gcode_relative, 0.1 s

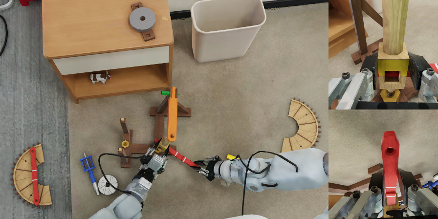R 343 -93 60, 36 58 -73, -76 63 13, 18. L 433 4 111, 76 -55 -35, -64 -73 -23, 34. Camera 97 64 1443, 33 -6 -94, -18 -98 0

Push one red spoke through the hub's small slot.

T1 G91 G1 X2.1 Y1.9 Z0.8 A0.0 B0.0 C0.0 S0.0
T2 G91 G1 X0.0 Y0.0 Z0.0 A0.0 B0.0 C0.0 S0.0
